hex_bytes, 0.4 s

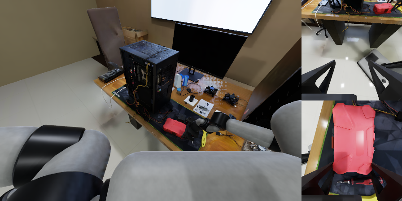R 210 604 321, -36 91 19, 44 -1 90, 82. L -336 546 138, 48 61 63, 79 0 -61, 89. Base. Camera 634, 0 72 70, 100 0 0

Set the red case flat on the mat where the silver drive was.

8177F481180B81B7F2000800800800800800800000800800800
